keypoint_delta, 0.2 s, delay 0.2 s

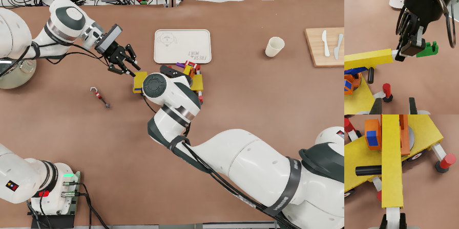R -11 881 396, 13 94 31, 90 2 -43, 15. L -162 803 488, 70 57 -43, -50 -3 -86, 34. Camera 1033, -1 94 35, 100 1 0

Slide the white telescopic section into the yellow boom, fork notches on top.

R498499500513500496487500509 L500500500502500504498500496
